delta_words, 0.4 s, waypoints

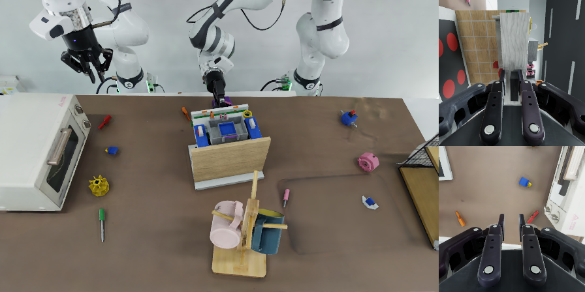R -341 538 621, 0 100 0, -99 0 -14, 22. L 28 716 677, 21 0 -98, -1 -100 -1, 20. Camera 884, 2 81 58, 100 -2 0

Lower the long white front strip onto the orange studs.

R right 0 tipaway 0 open 1 L up 6 tipaway 0 close 1
